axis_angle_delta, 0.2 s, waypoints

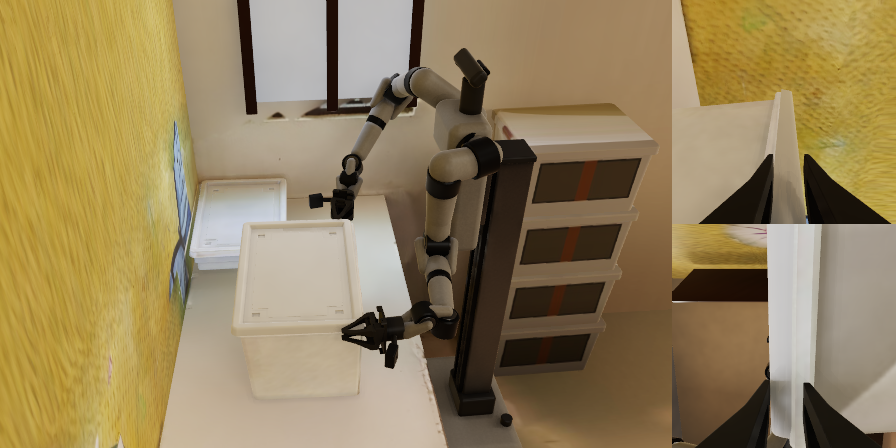R 337 -38 279, 30 95 0, -1 0 -100, 20. L 365 443 279, 100 5 -1, 1 0 100, 19. Camera 504 1585 1381, -8 -82 -56, -100 10 0

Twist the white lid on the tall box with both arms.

right position: 1.3 -0.4 0.0; rotation: -0.11 -0.03 0.99 2.2; gripper: 0.0
left position: -1.0 -0.7 0.0; rotation: -0.05 -0.18 0.98 2.4; gripper: 0.0
